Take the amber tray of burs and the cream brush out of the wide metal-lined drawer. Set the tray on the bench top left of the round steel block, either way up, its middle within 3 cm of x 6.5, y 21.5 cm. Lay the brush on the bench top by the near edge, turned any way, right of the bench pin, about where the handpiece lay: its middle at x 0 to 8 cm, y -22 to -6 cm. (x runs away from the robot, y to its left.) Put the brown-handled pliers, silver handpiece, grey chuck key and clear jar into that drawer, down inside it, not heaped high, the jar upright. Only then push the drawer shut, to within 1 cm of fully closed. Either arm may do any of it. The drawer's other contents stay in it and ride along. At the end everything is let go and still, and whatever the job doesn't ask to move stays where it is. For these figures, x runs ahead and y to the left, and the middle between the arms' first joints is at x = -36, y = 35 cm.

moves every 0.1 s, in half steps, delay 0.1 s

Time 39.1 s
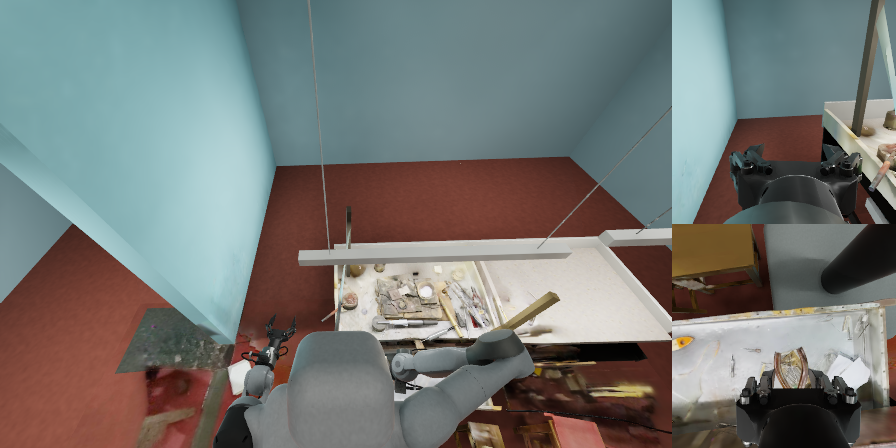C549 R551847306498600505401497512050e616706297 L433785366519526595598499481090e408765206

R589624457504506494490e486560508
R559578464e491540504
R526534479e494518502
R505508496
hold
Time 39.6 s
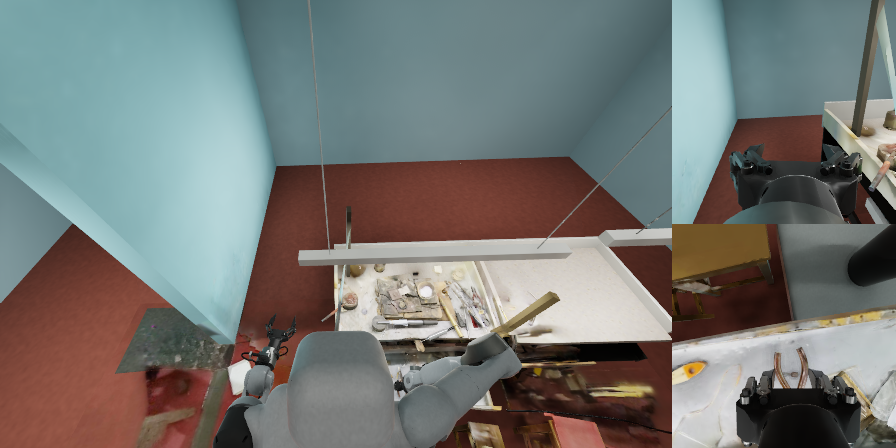C549 R566869300501600508401499517051e613716299 L433785366519526595598499481090e408765206

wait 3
R504508505
R508516505
R510520505
R509520501
R504516500
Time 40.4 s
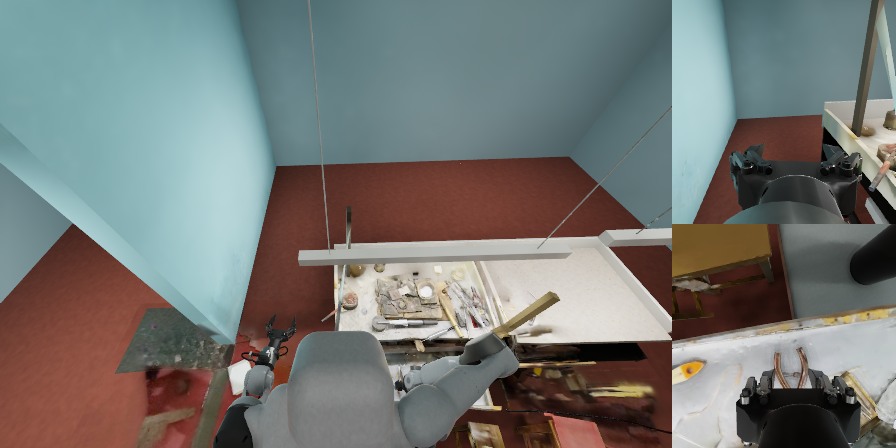C549 R567872301501600508401499516051e613718300 L433785366519526595598499481090e408765206

R504514500
R501510502
R503508501
R503506501502502499515
R503504503502502499515
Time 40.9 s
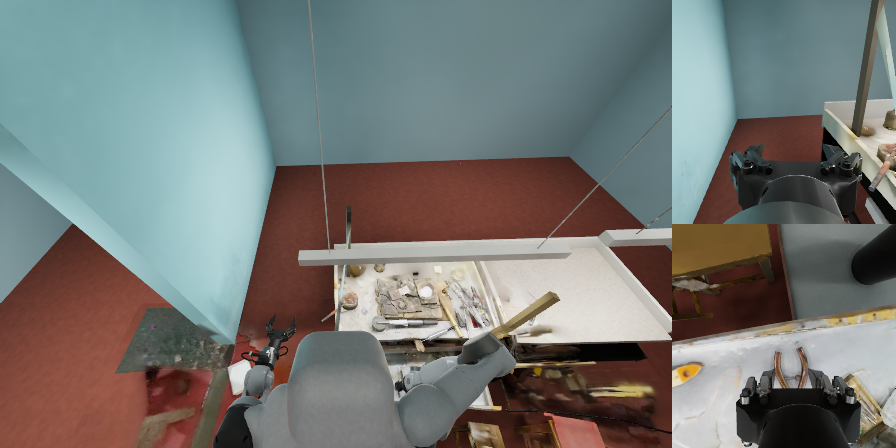C549 R567874300500600508401499517051e612719300 L433785366519526595598499481090e408765206

R501488504500500500513
R498472505
R492450523500498500489
R485436538499498498489
R471420565500496500492
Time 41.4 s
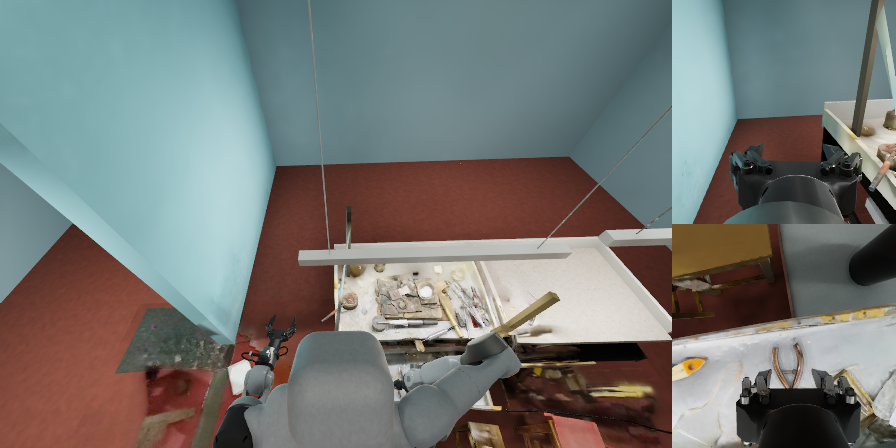C549 R566868302501600507401500515059e614715299 L433785366519526595598499481090e408765206

R463412576498496501500
R461408588500496500500
R458406587501494502500
R459406584501494502500
R462406585502496499500
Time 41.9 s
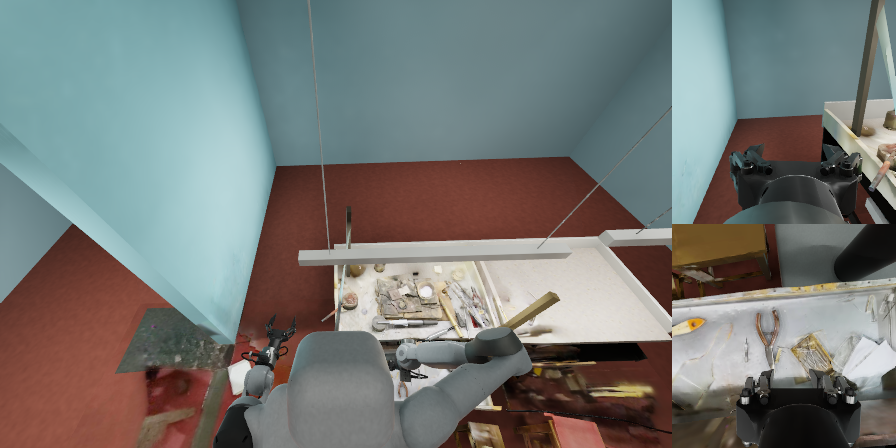C549 R557844320501600503401500510054e615703299 L433785366519526595598499481090e408765206

R460406586502494499500
R458406585501492502500
R459406584501492502500
R460406586502494499500
R460406586502494499500
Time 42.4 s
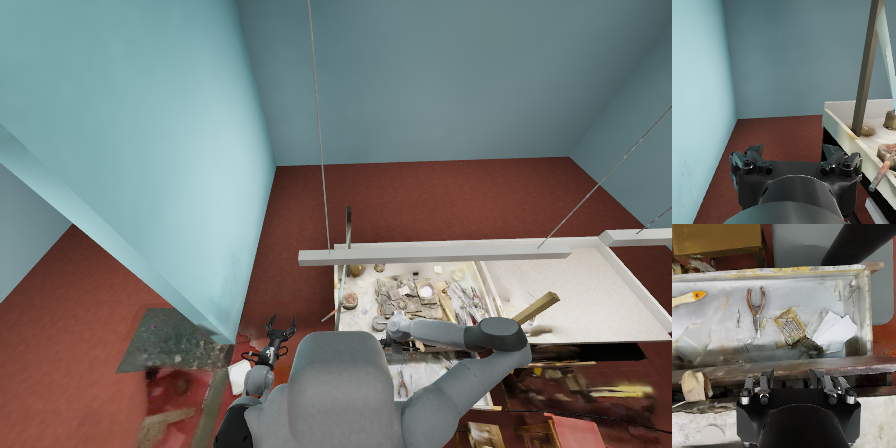C549 R547822337501600501400500505054e612693303 L433785366519526595598499481090e408765206

R459408584500492500500
R467416577500492500500
R471426569502494499500
R480448548
R486464535
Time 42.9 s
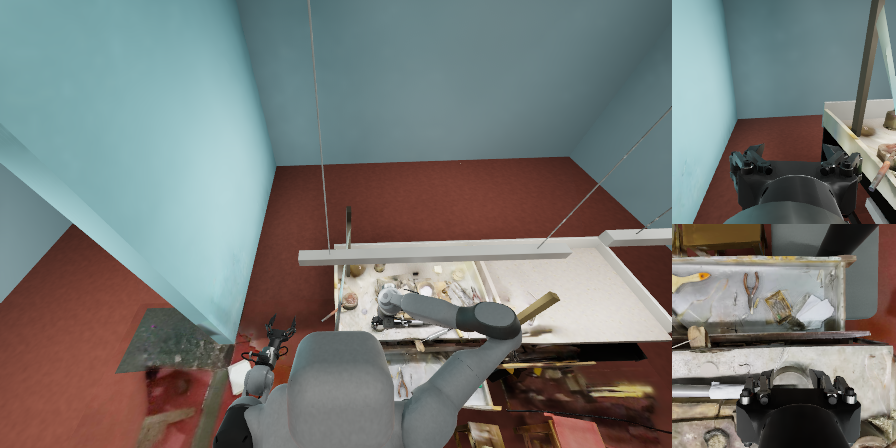C549 R539804353500600500400500500054e607686310 L433785366519526595598499481090e408765206

R494482517
R499492509
R501498502
hold
R497504520499502498500e491506514
R486514563503512497500e471526541
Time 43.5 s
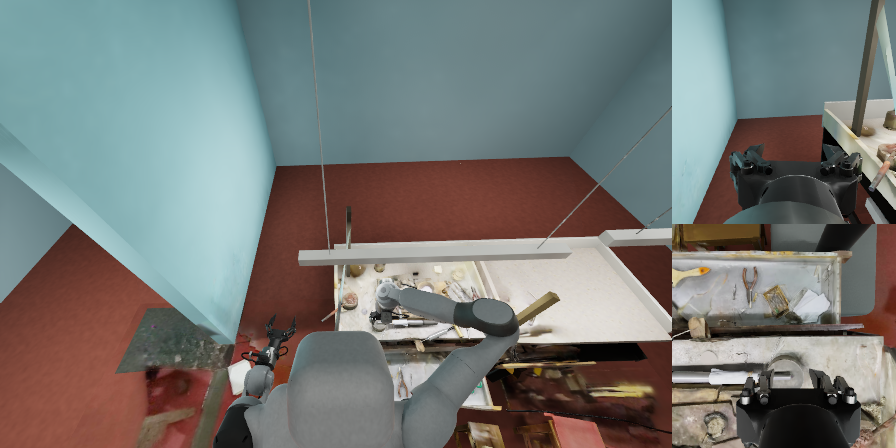C549 R539802356501600500400501501054e603686314 L433785366519526595598499481090e408765206

R463528604503524497500e449554567
R440540611500532500500e435578576
R427546588497532503500e433586566
R441540546495522504500e452566542
R469522514495508504500e476532520
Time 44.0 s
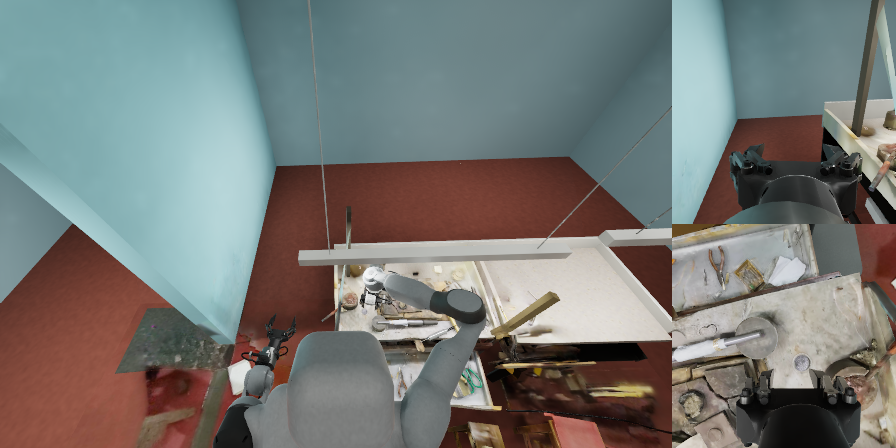C549 R526809378501600500403501524054e594697325 L433785366519526595598499481090e408765206

R492508501
hold
hold
hold
R497508503
R497518503
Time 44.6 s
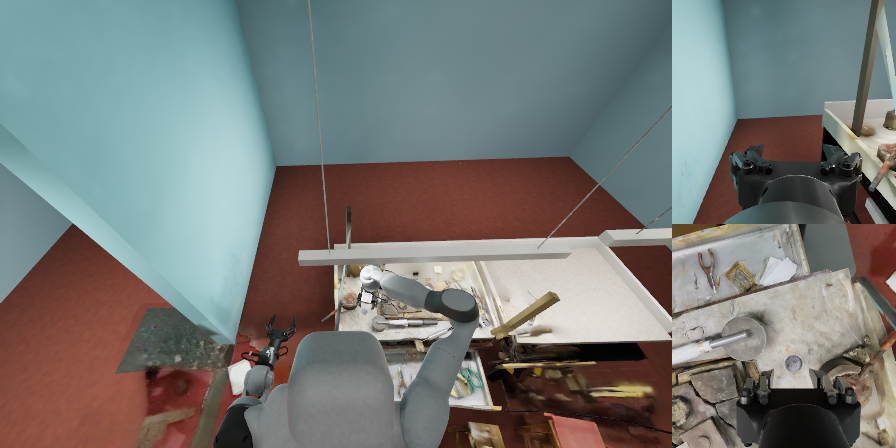C549 R525811379500600499403500525054e591701327 L433785366519526595598499481090e408765206

R498526501499502498500
R499528498
R497530499
R499530498
R501528497
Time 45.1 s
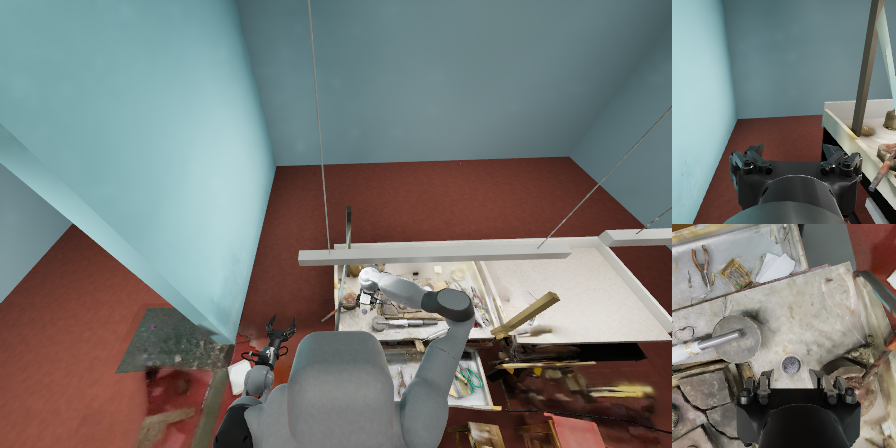C549 R524816379501600499403501526054e589703328 L433785366519526595598499481090e408765206

R503526497
R502520499
R501516497
R502512499
R502510499
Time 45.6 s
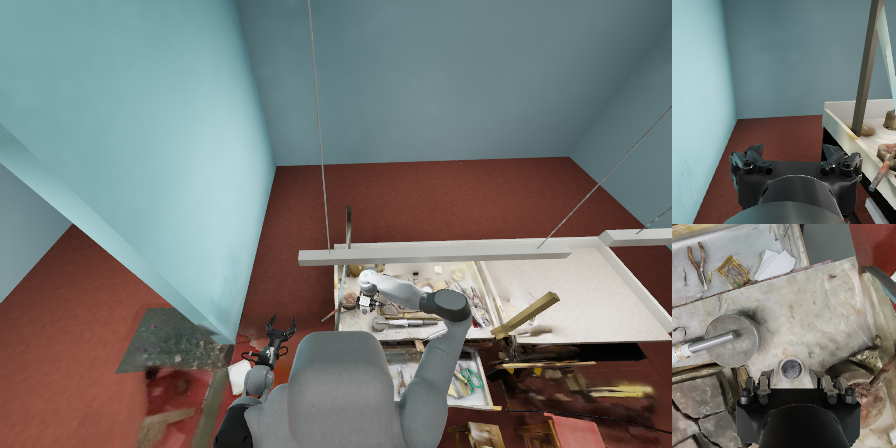C549 R524820379501600499403501526054e588705329 L433785366519526595598499481090e408765206

R502506499502500499460
R501504497502500499460
R502502495500500500460
R504502499498500501465
R504492499500500500465
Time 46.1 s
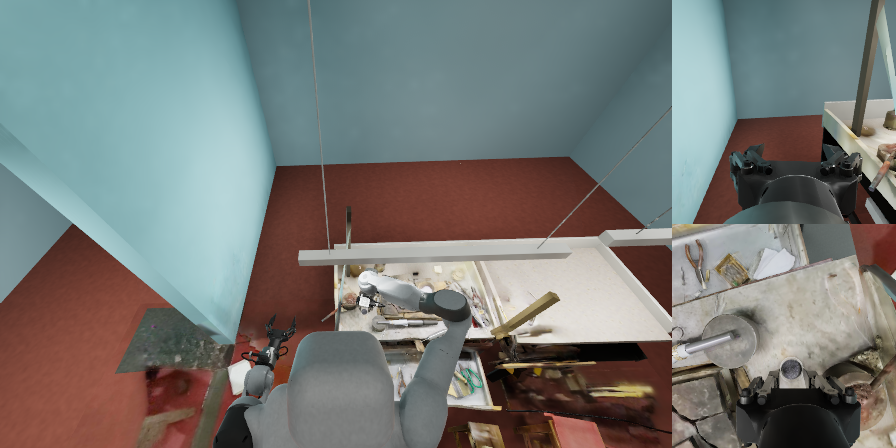C549 R524821379501600500403501526035e588706329 L433785366519526595598499481090e408765206

R504480499500500500465
R503456497
R503438501
R498434490
R498438477
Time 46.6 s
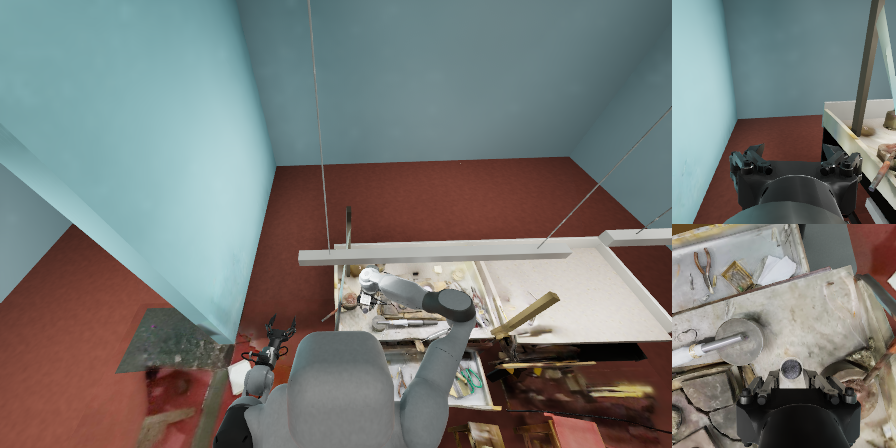C549 R525812378501600499403501526035e591702327 L433785366519526595598499481090e408765206

R499456475
R500470483
R501486491e503480497
R501492497e498484501
R503496501
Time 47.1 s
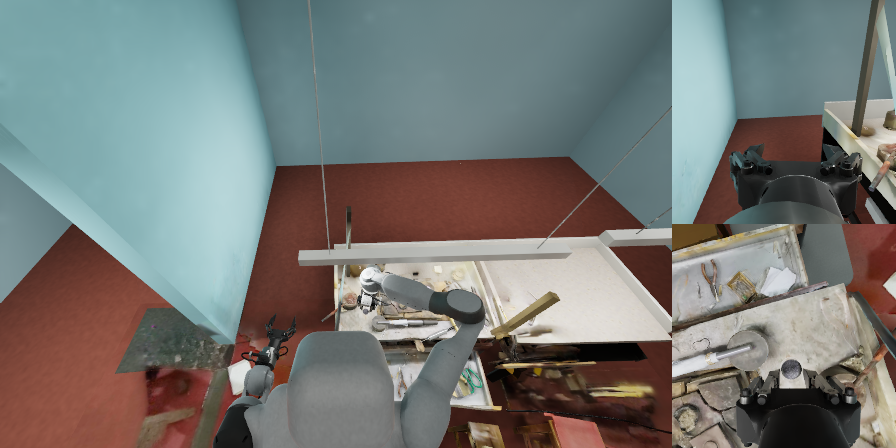C549 R525805373501600499403501526035e594697325 L433785366519526595598499481090e408765206

hold
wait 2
R501502487501498497490e503496497
R509508450501496497490e518490485
R514512403503492497490e537484467
R518512369503490497490e549482454
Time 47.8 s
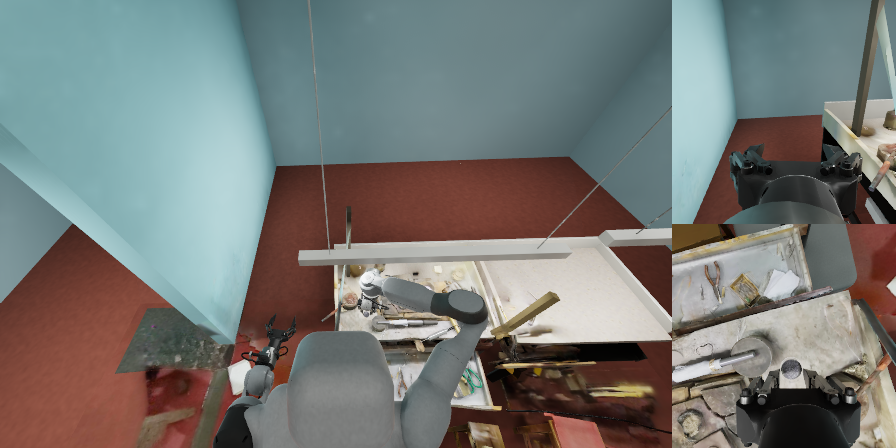C549 R525806367502600501403502524035e596695323 L433785366519526595598499481090e408765206

R509508351500488500490e549484449
R502500366500490504490e542486454
R499496408500492504490e529490465
R502496461e513496484
R501498491
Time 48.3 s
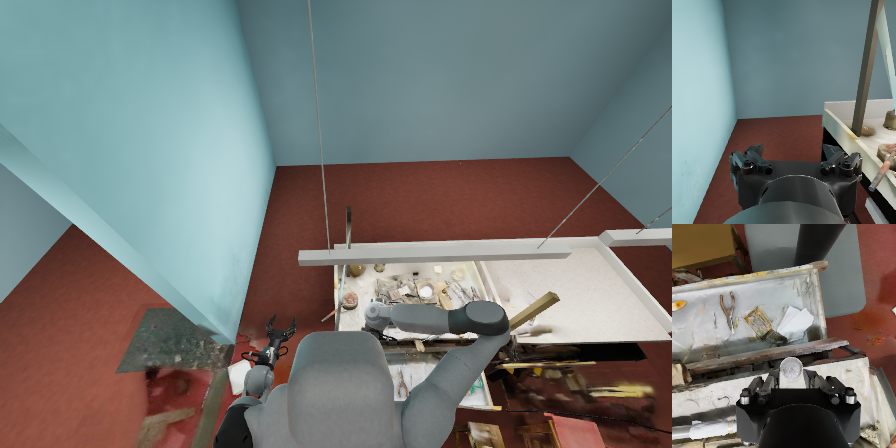C549 R527807339501600502401501516035e604692314 L433785366519526595598499481090e408765206

hold
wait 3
R502522495499502498490e495506508
R503576475499504496490e477524528
R508644443495502493490e454548552
R517696406495498491490e432574569
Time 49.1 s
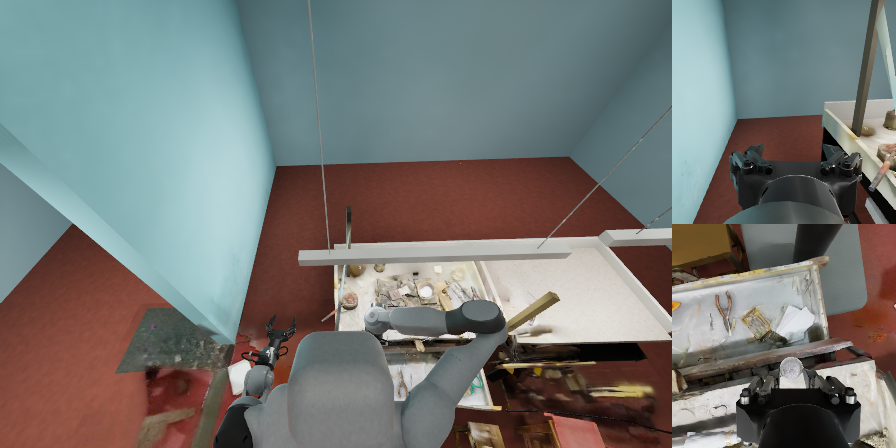C549 R527821336502600504402501519035e600698318 L433785366519526595598499481090e408765206

R524714377498488490490e416596571
R524704356500478494490e408612561
R513670354502472499490e411610543
R506626371501472504490e424596525
R499576408500478504490e449564513
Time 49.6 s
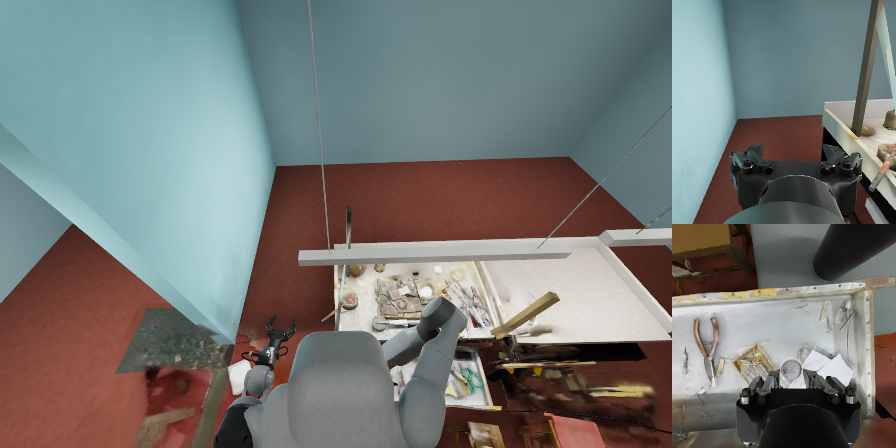C549 R530862311503600509400502507035e584716330 L433785366519526595598499481090e408765206

R501532457498488501490e476528505
R498508488
hold
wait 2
R499508496
R500516494
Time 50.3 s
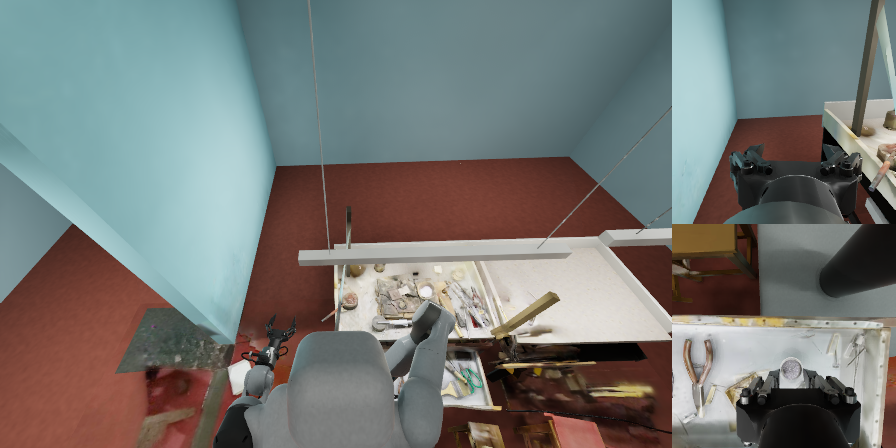C549 R531869303501600508400501499035e579724331 L433785366519526595598499481090e408765206

R501520491
R498520494e511524485
R497516497e515522484
R502514495
R503510497
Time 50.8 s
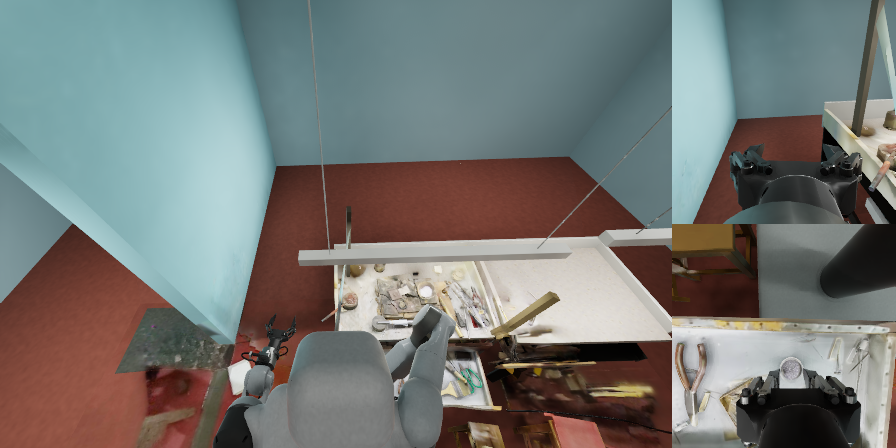C549 R530873302501600508400501499035e579728329 L433785366519526595598499481090e408765206

R501508497
R499504498501502502515
R499502498501502502515e515506488
R502488499500502500513e521496488
R504476499500502500505
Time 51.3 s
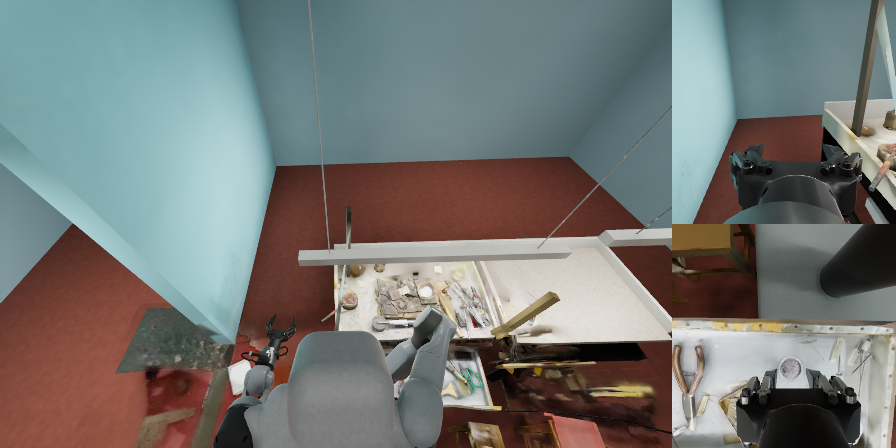C549 R531873302501600509400501499048e581728328 L433785366519526595598499481090e408765206

R510460509500494500529
R521452522499490498529
R525460525499492498521
R519470523502494499505
R511484511
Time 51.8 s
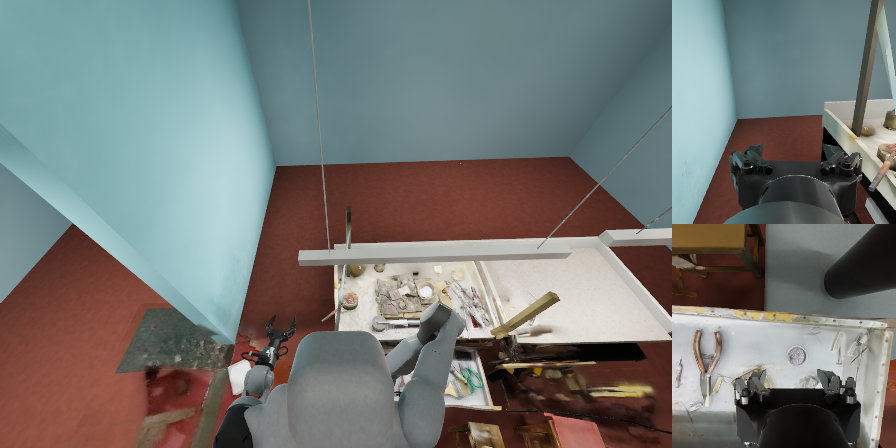C549 R534865305501600508400501494077e585721328 L433785366519526595598499481090e408765206

R505494502
hold
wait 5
R506500515500484500500e484482515
R530498551502450499500e452442542
R571488584503426492500e422404560
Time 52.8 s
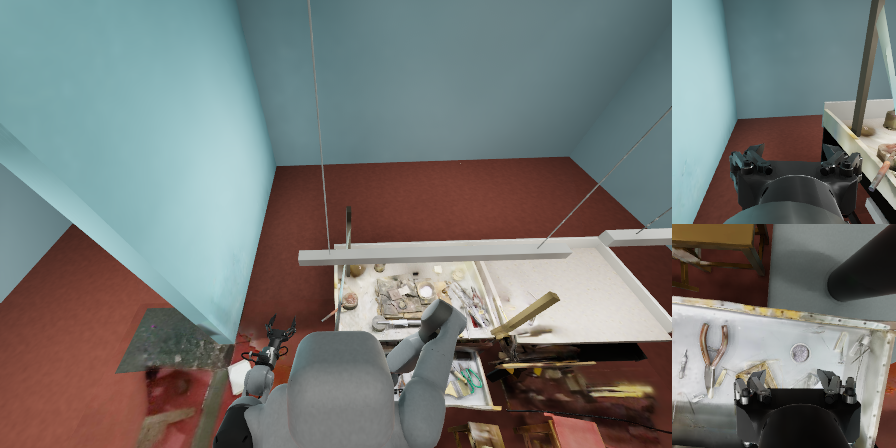C549 R536864308498600507403499477077e583715331 L433785366519526595598499481090e408765206

R586480585504440488500e429410549
R552486553503472490500e462450523
R516494520501492497500
hold
hold
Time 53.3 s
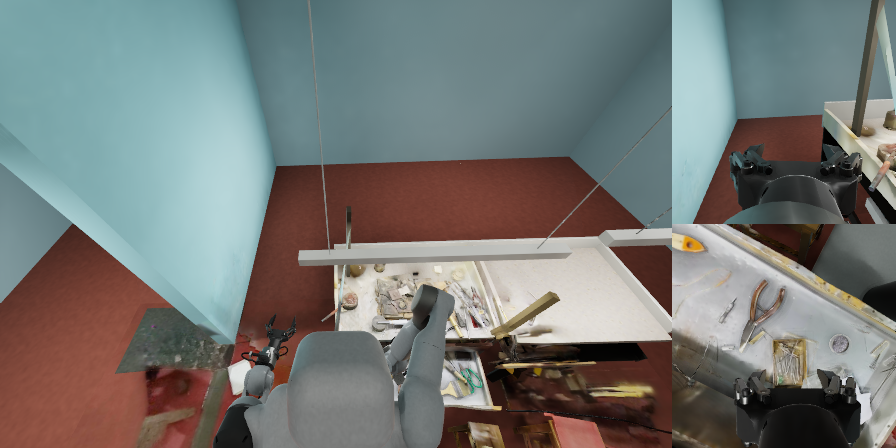C549 R547861318501600508412505452077e574703337 L433785366519526595598499481090e408765206

hold
hold
R501510502
R503518503501498497500
R503526501
R498528501500496500500
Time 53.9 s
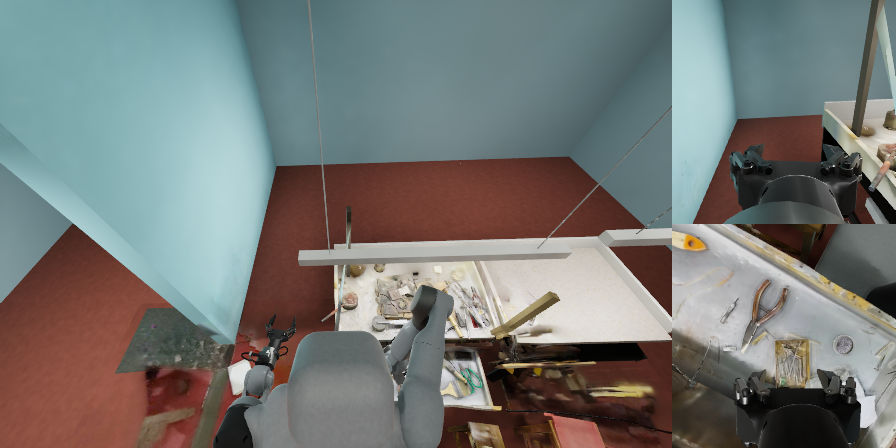C549 R548864319502600509413506452077e573705337 L433785366519526595598499481090e408765206

R497528503
R497526503
R496524501
R496524501
R496520501
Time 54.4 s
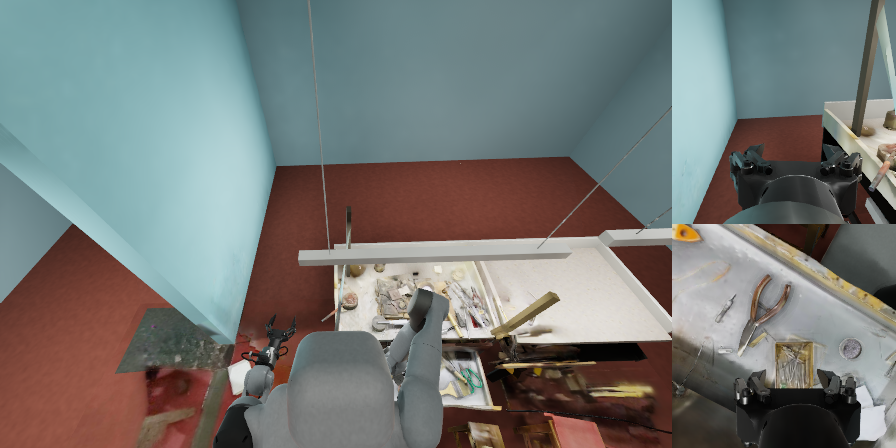C549 R549870319502600509413506451077e572710338 L433785366519526595598499481090e408765206

R496516501
R496510500
R494508500
R494504500500500500460
R494502500500500500460
